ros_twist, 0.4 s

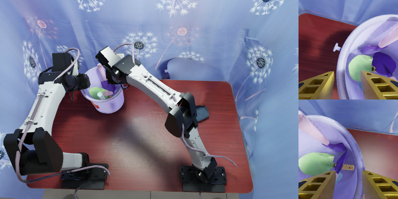R 378 129 205, 51 22 -83, 20 -97 -13, 34. L 353 297 191, 56 4 -83, 22 -97 11, 34. Camera -122 -23 865, 51 1 -86, 2 -100 1

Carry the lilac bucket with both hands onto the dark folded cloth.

right_twist: {linear: {x: 0.024, y: 0.014, z: -0.069}, angular: {x: -0.01, y: -0.01, z: 0.01}}
right_gripper: {position: 0.034}
left_twist: {linear: {x: 0.036, y: 0.002, z: -0.067}, angular: {x: 0.00, y: 0.00, z: 0.00}}
left_gripper: {position: 0.034}
